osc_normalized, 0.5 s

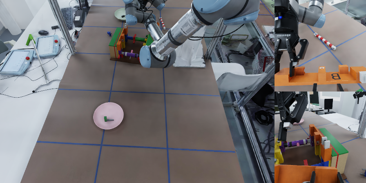R 449 -293 201, 44 77 -46, 86 -51 -2, 41. L 383 -184 255, -33 -57 -76, -85 53 -2, 40. Camera 377 1112 1026, 3 -58 -82, -100 -4 0

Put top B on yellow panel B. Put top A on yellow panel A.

[0.001, -0.002, -0.001, 0.000, 0.000, 0.000, 1.00, -0.001, -0.028, -0.004, 0.004, 0.043, 0.014, 0.08]
